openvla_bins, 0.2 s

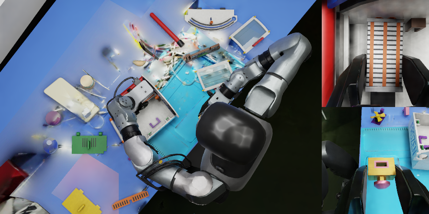R 145 34 1116, -58 72 39, -74 -66 13, 28. L -65 -30 1198, 40 -17 90, 63 76 -13, 38. Camera 1206, 0 -18 -98

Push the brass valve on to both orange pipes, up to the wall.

128 128 128 128 128 128 0 128 128 128 128 128 128 0
